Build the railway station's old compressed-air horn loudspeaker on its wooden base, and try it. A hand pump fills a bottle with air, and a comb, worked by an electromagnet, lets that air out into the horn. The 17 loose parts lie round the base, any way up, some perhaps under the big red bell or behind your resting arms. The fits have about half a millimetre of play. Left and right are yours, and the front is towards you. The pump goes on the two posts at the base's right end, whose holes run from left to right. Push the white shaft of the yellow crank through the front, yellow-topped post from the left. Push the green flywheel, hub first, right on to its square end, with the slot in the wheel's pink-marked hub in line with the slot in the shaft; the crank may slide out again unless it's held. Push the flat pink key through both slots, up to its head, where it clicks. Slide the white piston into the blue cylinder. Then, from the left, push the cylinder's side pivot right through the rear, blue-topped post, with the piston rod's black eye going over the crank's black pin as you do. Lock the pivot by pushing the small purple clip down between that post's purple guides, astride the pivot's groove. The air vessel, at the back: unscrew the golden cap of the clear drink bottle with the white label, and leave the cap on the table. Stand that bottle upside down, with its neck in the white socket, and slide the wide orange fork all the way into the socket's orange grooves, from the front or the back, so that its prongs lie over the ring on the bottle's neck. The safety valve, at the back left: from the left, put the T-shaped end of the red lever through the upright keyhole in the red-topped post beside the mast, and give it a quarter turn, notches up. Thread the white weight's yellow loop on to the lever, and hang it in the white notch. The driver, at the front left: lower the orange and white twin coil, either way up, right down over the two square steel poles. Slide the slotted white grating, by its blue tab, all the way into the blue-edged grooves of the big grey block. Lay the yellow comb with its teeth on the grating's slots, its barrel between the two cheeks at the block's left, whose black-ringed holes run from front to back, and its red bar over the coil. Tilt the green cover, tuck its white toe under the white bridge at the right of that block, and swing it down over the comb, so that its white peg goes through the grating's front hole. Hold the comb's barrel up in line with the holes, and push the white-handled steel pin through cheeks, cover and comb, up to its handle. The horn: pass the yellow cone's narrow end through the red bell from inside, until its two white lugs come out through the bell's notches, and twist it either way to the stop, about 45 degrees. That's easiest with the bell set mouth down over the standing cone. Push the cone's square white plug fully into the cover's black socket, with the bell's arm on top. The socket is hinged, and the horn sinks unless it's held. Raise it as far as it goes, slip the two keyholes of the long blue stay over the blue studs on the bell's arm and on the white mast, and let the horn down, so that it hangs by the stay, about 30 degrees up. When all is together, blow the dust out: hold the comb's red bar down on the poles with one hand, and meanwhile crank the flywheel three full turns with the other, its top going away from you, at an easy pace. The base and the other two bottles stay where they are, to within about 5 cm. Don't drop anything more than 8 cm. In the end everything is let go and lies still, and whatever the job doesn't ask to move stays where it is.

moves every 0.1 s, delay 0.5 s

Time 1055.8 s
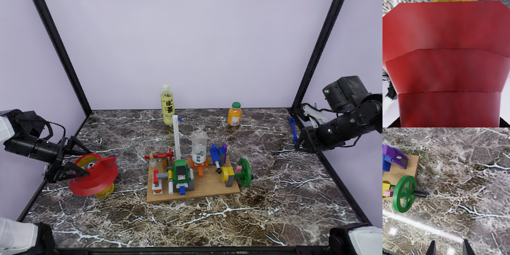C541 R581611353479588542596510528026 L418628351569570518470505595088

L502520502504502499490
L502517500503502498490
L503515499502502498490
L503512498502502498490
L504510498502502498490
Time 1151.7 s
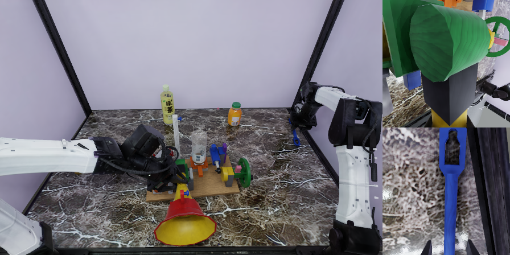C541 R622659425505597524597500477034 L493635337569572509570430514029

R500511498 L500499504
R500504500 L500499504
L500499504
L500499504
L500499504
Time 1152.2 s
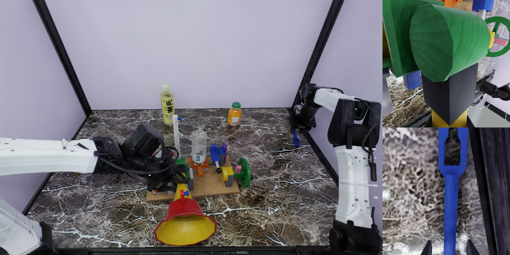C541 R622662425505597524597500477034 L493635337569572509570430514029

L500499504
L500499504
R500501500500501500471 L500499504
R500501500500501500471 L500499504
R500501500500500500482 L500499504
R498501499500500501494 L500499504
R498501499500500501494 L500499504
R498501499500500501494 L500499504
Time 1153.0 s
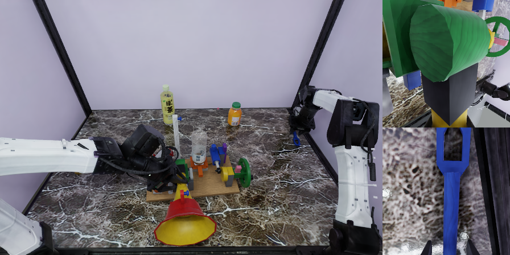C541 R623663425506597523597499477029 L493635337569572509570430514029

R498501499 L500499504
R498501499 L500499504
R498501499 L500499504
R498501499 L500499504
R498501499 L500499504
R498501499 L500499504
R498501499 L500499504
R498501499 L500499504
R498501499 L500499504
R498501499 L500499504
R498501499 L500499504
R498501499 L500499504
R498501499 L500499504
R498501499 L500499504
R498501499 L500499504
R498501499 L500498503499500499490
R498501499 L500497503497500499490
R498501499 L500494503492500499490
R498501499 L500491502488500499490
R498501499 L500489502484500498490
R498501499 L500488503482499498490
L500487503481499498490
R498501499 L500486504481499498490
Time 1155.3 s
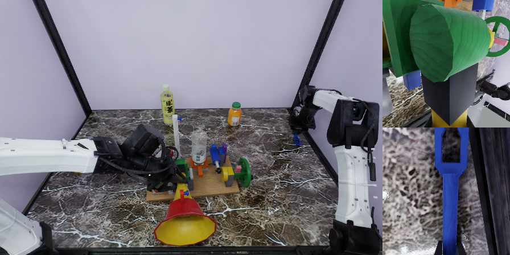C541 R623663425507597523597499476013 L493635337570571508570430514029

R498501499 L500487504480499498490
R498501499 L500487505480499497490
R498501499 L500487506480499497490
L500487506480499497490
R498501499 L500487506481499497490
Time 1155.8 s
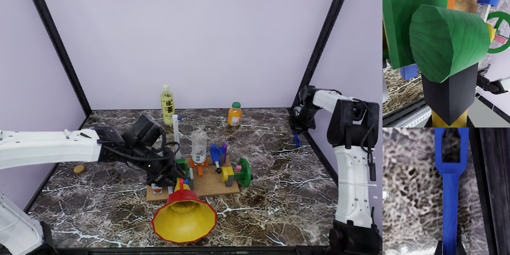C541 R623663425507597523597499476013 L493631337570571495569433526029

R498501499 L500488507481499497490
R498501499 L500489507483499498490
R498501499 L500490506484499498490
R499501499 L500492506487499498490
R498501499 L500493505489500498490
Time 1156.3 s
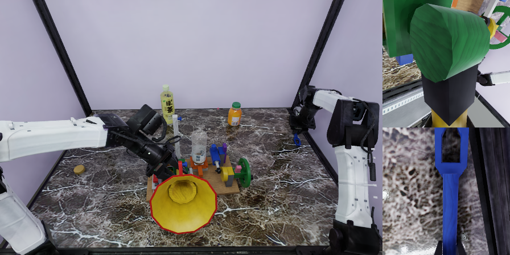C541 R623663425507597523597499476013 L493627338572567480568439541029

R498501499 L500494505490500498490
R498501499 L500494505491500498490
L500495504492500498490
R498501499 L500496504494500498490
R498501499 L500497503495500499490
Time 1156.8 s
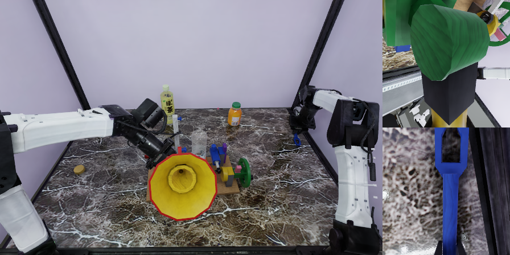C541 R623663425507597523597499476013 L493624340573561469567447552029

R498501499 L501497503497500499490
L500498502
R498501499 L500498502
R498501499 L500498502
R498501499 L501498502
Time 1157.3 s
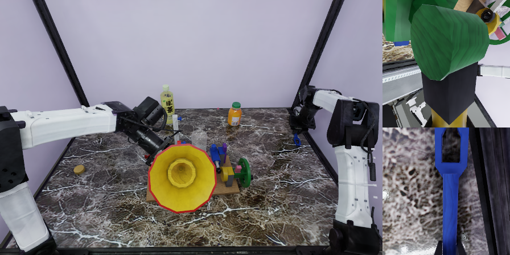C541 R623663425507597523597499476013 L493623341573558464566451557029

R498501499 L501498502
R498501499 L501498502
R498501499 L501498502
R498501499 L501498502
R498501499 L501498502
R498501499 L501498502
R498501499 L501498502
R498497499 L501498502
R498493499 L501498502
R497481498501499501490 L501498502
R495469498501498501490 L501498502
R487460494505494503490 L501498502
R480451490510490505490 L501498502
R470446487516484506490 L501498502
R464439489522480507490 L501498502
R462438498528478507490 L501498502
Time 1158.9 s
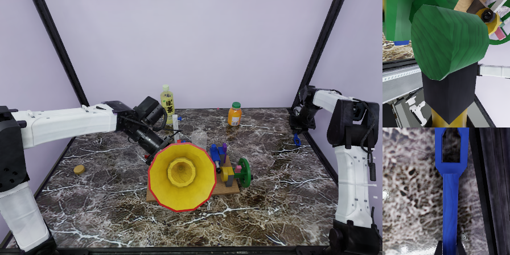C541 R623663425507597523597499476013 L493622341573558464566451557029

R460441503531476507490 L501498502
R458446503531475507490 L501498502
R457448503531474507490 L501498502
R457447502531474507490 L501498502
R457445502532473506490 L501498502
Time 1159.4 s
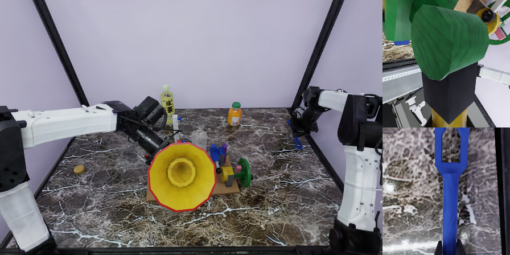C541 R617658415498597526599506486013 L493622341573558464566451557029

R457444501532473506490 L501498502
R457444499532473506490 L501498502
R457445498532473505490 L501498502
R457446496532473505490 L501498502
R456446494532473505490 L501498502
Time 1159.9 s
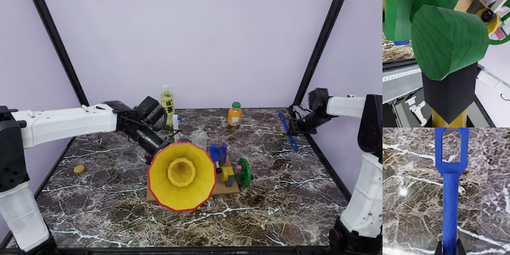C541 R605649409481587546598516511013 L493622341573558464566451557029

R456446493532472505490 L501498502
R466452497527478504490 L501498502
R468453497526480503490 L501498502
R470456496524481503490 L501498502
R470458493523482502490 L501498502
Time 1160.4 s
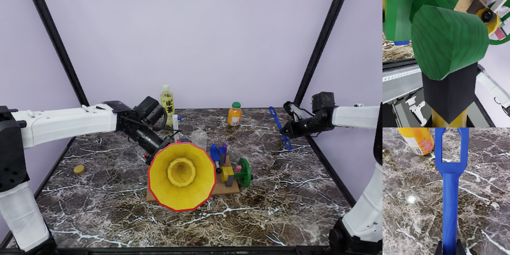C541 R593641405462572558590516539013 L493622341573558464566451557029

R475460496520485502490 L501498502
R478462496519486502490 L501498502
R480464497518487502490 L501498502
R481466495517488502490 L501498502
R481466494516488501490 L501498502
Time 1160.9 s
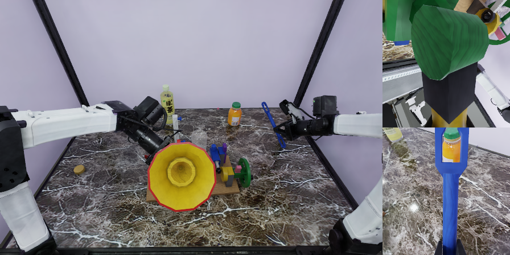C541 R583635401447557562580510559013 L493622341573558464566451557029

R482466495516489501490 L501498502
R482466495516489501490 L501498502
R482468494515489501490 L501498502
R484470495514490501490 L501498502
R487471496512492501490 L501498502
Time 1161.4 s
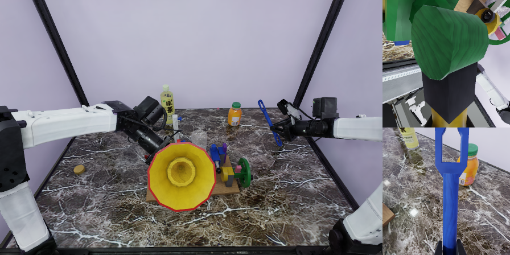C541 R579631400440550562574505567013 L493622341573558464566451557029

R489472497511493501490 L501498502
R490473497510494501490 L501498502
R491474497510494501490 L501498502
R491475497509494501490 L501498502
R492477498508495501490 L501498502
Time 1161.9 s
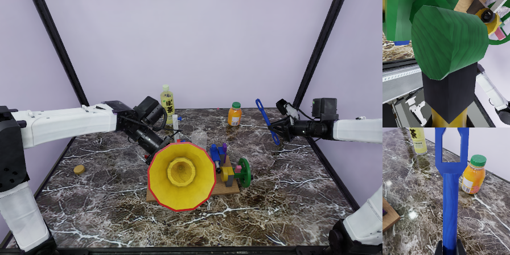C541 R576629399435545562569501572013 L493622341573558464566451557029

R494485499506496500490 L501498502
R497493501503498500490 L501498502
R500498502 L501498501
R501499502 L501498502
R502499502 L501498502
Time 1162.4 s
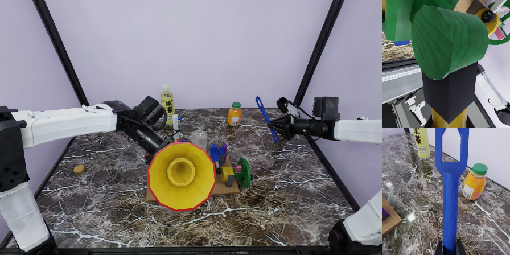C541 R574625398433541562567497574013 L493622341573558464566451557029

R502500502 L501498502
R502500502 L501498501
R502500502 L501498502
R501500502 L501498502
L501498502
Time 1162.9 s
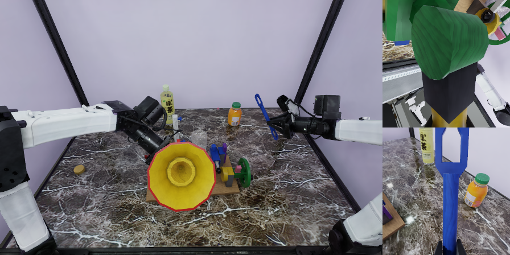C541 R573622398431538561564494576013 L493622341573558464566451557029

R501502501 L501498502
R501503501 L501498501
R491497495505495500490 L501498502
R481490489511489501490 L501498502
R473485484517484502490 L501498501
R467482478520480502490 L501498501
R465480475522479502490 L501498502
R466476474524479503490 L501498501
R466474474525479503490 L501498502
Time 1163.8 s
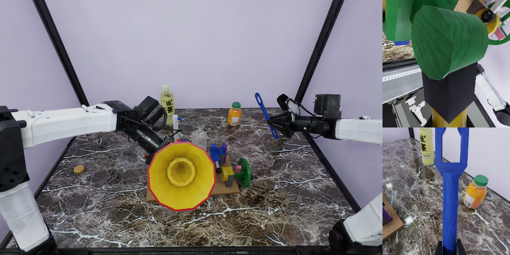C541 R572621398430537561564493577013 L493622341573558464566451557029

R467476473525479503490 L501498502
R467476474525479502490 L501498501
R468478473525479502490 L501498501
R469481473525480502490 L501498501
R469484474524480502490 L501498502
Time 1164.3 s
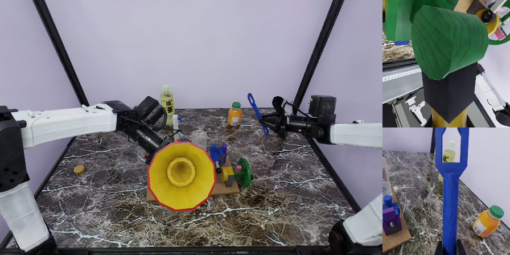C541 R561615393417523552547477585013 L493622341573558464566451557029

R470487475523481502490 L501498501
R470491477522481502490 L501498501
R471489478522482502490 L501498501
R471487479523482502490 L501498501
R471483480524483503490 L501498502
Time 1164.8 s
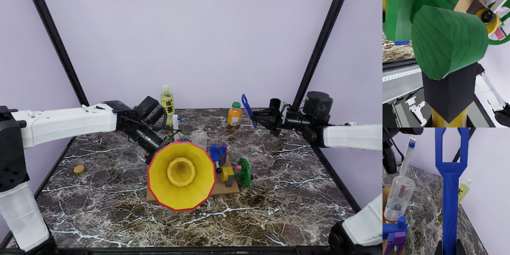C541 R549605386406507534527451583013 L493622341573558464566451557029

R471482481524483503490 L501498501
R472484481523484503490 L501498501
R472486482523485503490 L501498501
R473487483522486503490 L501498502
R475490485519487503490 L501498501
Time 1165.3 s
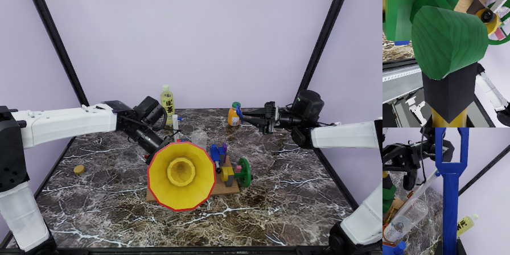C541 R537599377401498511509430571013 L493622341573558464566451557029

R481494490514490502490 L501498502
R484497493511492501490 L501498501
R487500495508494501490 L501498501
R487501496506495501490 L501498501
R488504498503496500490 L501498501
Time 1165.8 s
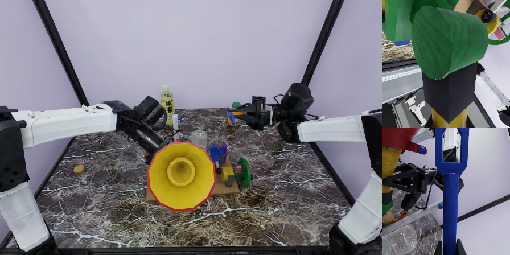C541 R526591369401494486499411546013 L493622341573558464566451557029

R489505499502497500490 L501498501
R492504501 L501498501
R492505502499499499490 L501498501
R491505502499499499490 L501498502
R490505502499499499490 L501498501
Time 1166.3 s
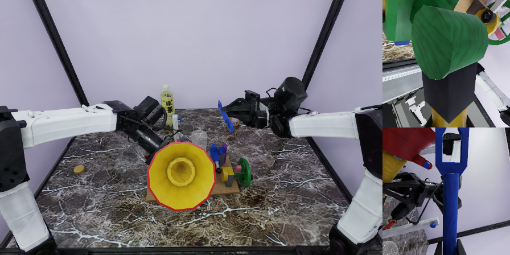C541 R521586365404495473498404528013 L493622341573558464566451557029

R491507503497500498490 L501498501
R494510505495501498490 L501498502
R496510506493501498490 L501498501
R497509506493502498490 L501498501
R497509506493502498490 L501498501
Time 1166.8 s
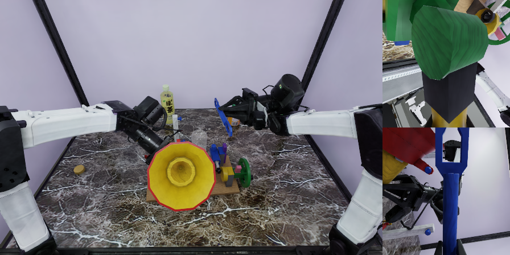C541 R518584363405495468498402519013 L493622341573558464566451557029

R497507505493502498490 L501498501
R497506504494502498490 L501498502
R497505504496502499490 L501498501
R498504503497502499490 L501498501
R499502502 L501498501
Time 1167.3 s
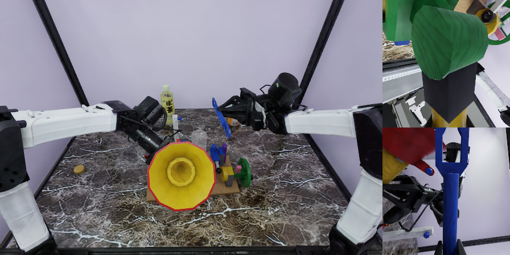C541 R517585363406496466498401517013 L493622341573558464566451557029

L501498501
L501498501
L501498501
R501499498 L501498501
R501499498 L501498501
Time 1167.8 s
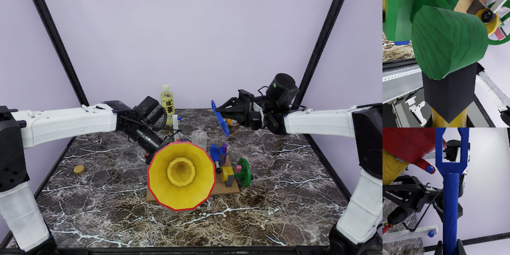C541 R517587364405496468496403523013 L493622341573558464566451557029

R501499498 L501498501
R501499498 L501498501
R501499498 L501498501
R501498498 L501498501
R501498499 L501498501
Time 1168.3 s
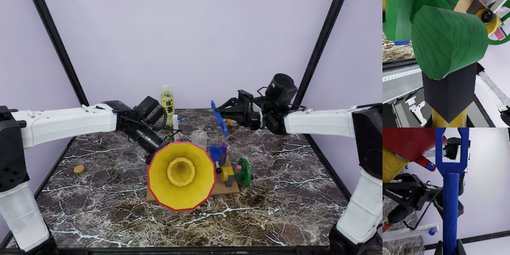C541 R516587364405496469496403523013 L493622341573558464566451557029

R501498499 L501498501
R501497499 L501498502
R497499498 L501498501
R494501498 L501498501
R486507498 L501498501
R479511499 L501498501
R472516501 L501498501
R468520504 L501498501
R467523508498503499490 L501498501
R469520510498503499490 L501498501
R477513510500504500490 L501498501
R480508510501503501490 L501499501
